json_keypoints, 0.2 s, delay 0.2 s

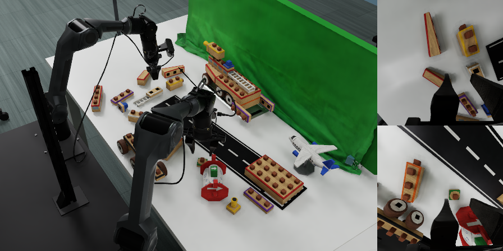R 344 -96 63, 3 3 -100, 71 -70 0, 51. L 429 365 70, 11 7 -99, -36 -93 -11, 52. Camera -192 -832 994, 41 62 -67, 84 -55 0
{"right": {"points": [340.3, -99.5, 183.3, 318.6, -70.4, 63.5, 369.2, -120.7, 63.4]}, "left": {"points": [415.0, 356.6, 188.9, 415.8, 331.2, 66.2, 441.8, 398.3, 73.8]}}

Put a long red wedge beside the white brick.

{"right": {"points": [340.2, -99.5, 183.2, 318.4, -70.5, 63.3, 369.2, -120.9, 63.2]}, "left": {"points": [456.3, 413.6, 180.4, 483.6, 372.8, 64.9, 490.0, 445.9, 64.0]}}
